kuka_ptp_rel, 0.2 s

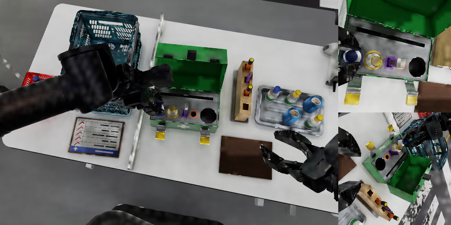R joints 37 -48 -19 -136 -28 36 34, 345 -232 222, 51 60 -62, 76 -65 0, 44. L joints -56 40 -76 -99 28 53 -34, 446 81 103, 9 -41 -91, -98 -21 0, 20. Camera 149 3 913, 33 5 -94, 15 -99 0

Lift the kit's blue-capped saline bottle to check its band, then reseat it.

R: GRIP(44.6)
L: PTP_REL {A1 0.22, A2 -0.35, A3 -0.24, A4 0.92, A5 -0.29, A6 -0.70, A7 0.01}
L: GRIP(8.3)
